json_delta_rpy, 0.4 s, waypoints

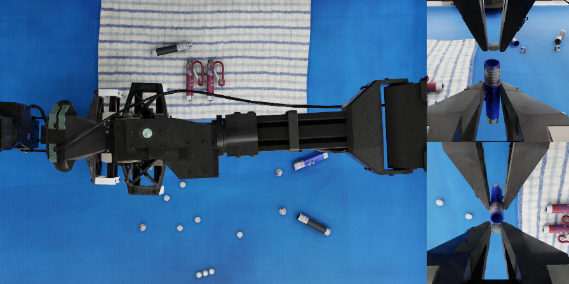R -17 67 116, 1 -3 -100, 100 -5 1, 7. L -16 71 70, -5 -100 -1, -100 5 0, 12. Camera -20 -14 860, 0 -1 -100, -2 -100 1

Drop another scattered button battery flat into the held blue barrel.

{"right": {"position": {"x": -1.0, "y": 0.4, "z": 3.6}, "rotation": {"roll": 0.5, "pitch": 0.0, "yaw": 0.1}, "grip": 0.06}, "left": {"rotation": {"roll": 0.0, "pitch": 0.0, "yaw": 0.1}, "grip": 0.00}}
